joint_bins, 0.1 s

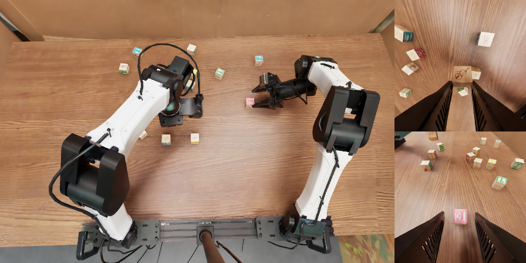R joints -10 139 105 -67 -55 -103, 439 -190 58, 3 82 -58, 100 -4 0, 55. L joints -24 111 88 -66 -4 57, 344 106 115, 7 4 -100, -99 -13 -7, 29. Camera 66 33 790, 32 -1 -95, -3 -100 0

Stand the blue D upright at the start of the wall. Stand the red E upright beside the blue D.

128 128 128 128 128 128 152 118 136 139 113 120 121 50
